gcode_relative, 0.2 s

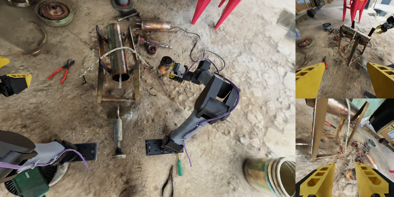R 429 -287 408, 55 73 -41, 80 -32 50, 42. L 277 344 600, 71 -54 -46, -59 -80 4, 92. Camera 18 -3 1025, 34 -19 -92, -6 -98 18

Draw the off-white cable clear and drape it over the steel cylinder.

T1 G91 G1 X0.8 Y-0.2 Z-0.7 A0.0 B0.0 C0.0 S41.6
T2 G91 G1 X0.0 Y0.0 Z0.0 A0.0 B0.0 C0.0 S93.0
